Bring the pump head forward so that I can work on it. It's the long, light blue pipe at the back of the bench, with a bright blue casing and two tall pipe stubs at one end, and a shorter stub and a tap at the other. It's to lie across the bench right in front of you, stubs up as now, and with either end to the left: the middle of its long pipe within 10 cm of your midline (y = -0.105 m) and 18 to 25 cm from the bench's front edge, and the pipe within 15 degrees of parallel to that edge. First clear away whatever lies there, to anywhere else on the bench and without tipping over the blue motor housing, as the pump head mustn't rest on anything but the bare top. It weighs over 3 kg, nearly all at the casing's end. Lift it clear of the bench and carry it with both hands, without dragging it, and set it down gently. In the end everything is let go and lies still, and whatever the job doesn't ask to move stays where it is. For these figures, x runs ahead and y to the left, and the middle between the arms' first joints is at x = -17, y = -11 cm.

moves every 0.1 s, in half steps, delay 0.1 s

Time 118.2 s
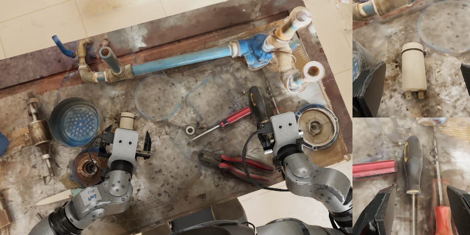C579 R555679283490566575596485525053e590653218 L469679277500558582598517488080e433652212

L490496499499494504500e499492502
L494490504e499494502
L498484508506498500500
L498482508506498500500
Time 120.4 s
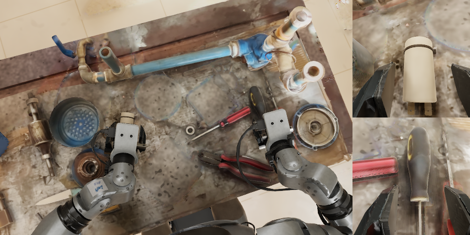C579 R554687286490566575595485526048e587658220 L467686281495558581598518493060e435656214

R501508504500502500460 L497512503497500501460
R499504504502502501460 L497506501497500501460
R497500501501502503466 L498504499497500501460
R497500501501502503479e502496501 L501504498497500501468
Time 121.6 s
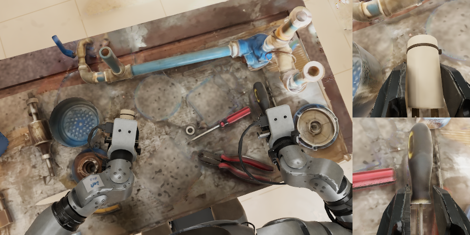C579 R554681287491566575596484525023e589654223 L467680282495559581598519492033e434653216

R499494502 L496496501
R499496502 L496496501
L497496501
hold
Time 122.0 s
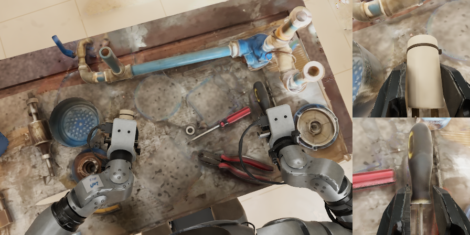C579 R554680287491566575596484525023e589654223 L467680282495559581598519492033e434652216

hold
hold
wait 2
R487500502500494500490 L501500496501506503490
R475500505500486500490 L504500495501512503490
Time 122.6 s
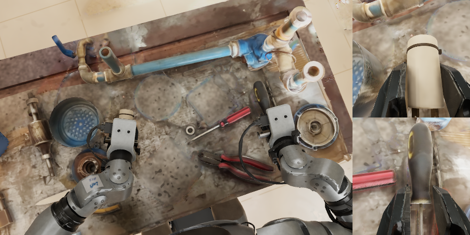C579 R554680287491565575596484525023e589653224 L467680282495559581598519492033e434652216

R465502503500480500490 L505500491502516501490
R468506502498480499490 L506500494500518500490
R471504505499482497490 L507498492500518500490
R469504505499482497490 L509498492500518500490
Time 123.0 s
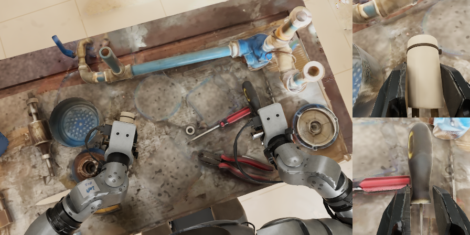C579 R547679288482565574592486536023e589653227 L467680280502559581597518484033e433651213

R469506505498480499490 L507498492502518501490
R471506505498480499490 L506500494502518501490
R472506508499482497490 L504500493502518501490
R470504507499482497490 L506500494502518501490
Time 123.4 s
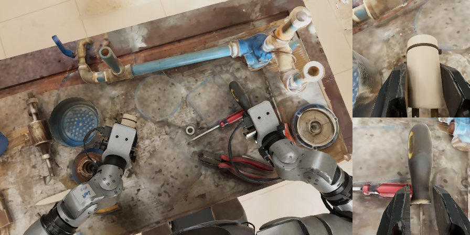C579 R541679288472565571587486547023e588653231 L468680279511559580595518474033e432649210

R471506505499482497490 L507500492502518501490
R471506505499482497490 L506498494502518501490
R471506505499482497490 L506498494500518500490
R470506507501482498490 L506498494500516500490
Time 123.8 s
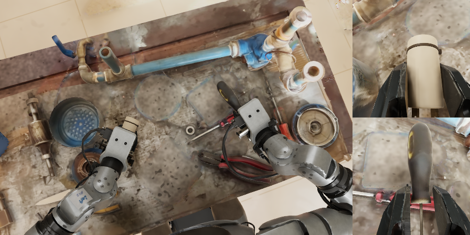C579 R535679289464565567581486557023e587652235 L469680277519559578591518464033e431647207

R470506507499480497490 L504500493500516500490
R472506508501482498490e493492523 L502500492502516501490
R470504507499482497490 L504500493503518499490
R470504507501482498490 L506498494503518499490
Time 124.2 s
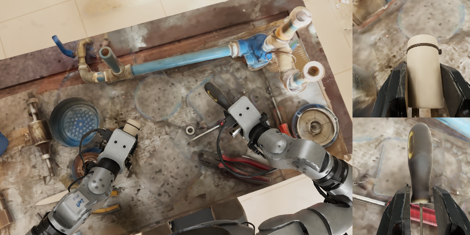C579 R530680290457566562573486566023e586652239 L470680276527560576587518455033e430645205

R467500510500480500490 L506498494503518499490
R472506508501482498490 L502498494502516501490
R470504509501482498490 L502500492502516501490
R470504507501482498490 L502500494502516501490
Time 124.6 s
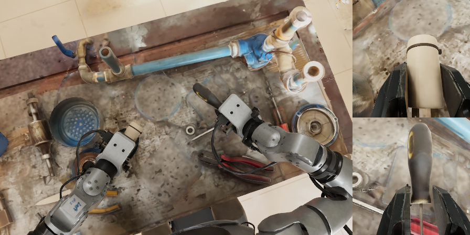C579 R524679291450566557566486574023e584651243 L471680274535559573583518447033e430644203

R468502508500482500490 L502502492500516500490
R468504508500482500490 L502502494500516500490
R468504508500482500490 L501504492500516500490
R468502508501480498490 L501504492500516500490
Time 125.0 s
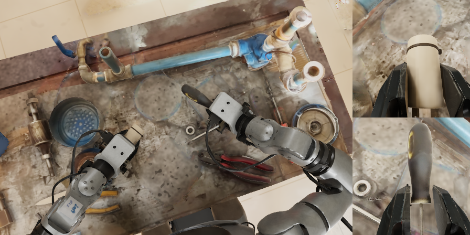C579 R518680292443566550556486582023e581651247 L472679273543558569576518438033e430642202

R468502508501480498490 L501506490499516502490
R467502510501482498490 L503504490500516500490
R467502510502482501490 L501506490500516500490
R465498510502482501490 L501508490498518499490
